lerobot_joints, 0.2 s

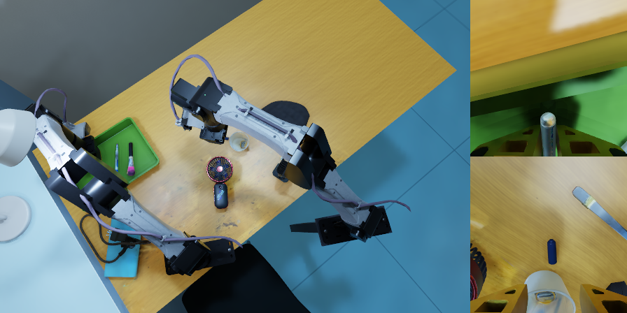R joints 47 142 137 -84 4 -22, 341 113 84, 7 -3 -100, 93 -37 8, 32. L joints 38 144 125 -81 -3 27, 341 511 21, -17 -6 -98, 19 -98 3, 7. Camera 48 107 868, 25 -4 -97, -18 -98 -1
{"right_j1.pos": 46.6, "right_j2.pos": 142.2, "right_j3.pos": 137.1, "right_j4.pos": -83.7, "right_j5.pos": 4.3, "right_j6.pos": -21.6, "right_grip.pos": 34, "left_j1.pos": 38.1, "left_j2.pos": 144.0, "left_j3.pos": 125.1, "left_j4.pos": -81.5, "left_j5.pos": -3.1, "left_j6.pos": 27.4, "left_grip.pos": 8}

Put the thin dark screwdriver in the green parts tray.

{"right_j1.pos": 47.0, "right_j2.pos": 143.2, "right_j3.pos": 137.7, "right_j4.pos": -83.4, "right_j5.pos": 4.5, "right_j6.pos": -20.7, "right_grip.pos": 34, "left_j1.pos": 39.1, "left_j2.pos": 144.1, "left_j3.pos": 125.9, "left_j4.pos": -82.2, "left_j5.pos": -4.4, "left_j6.pos": 28.1, "left_grip.pos": 30}
